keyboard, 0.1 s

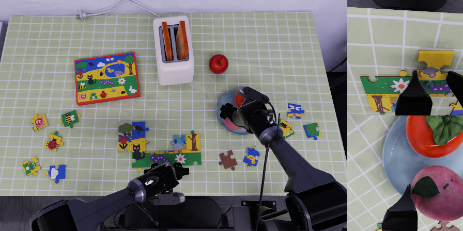R 228 796 190, 8 99 14, 86 0 -50, 75. L -22 826 12, 0 99 11, -100 1 -4, 49. Camera 848, 0 97 25, 100 0 0

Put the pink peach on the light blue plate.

R> f1 x10 L> x6
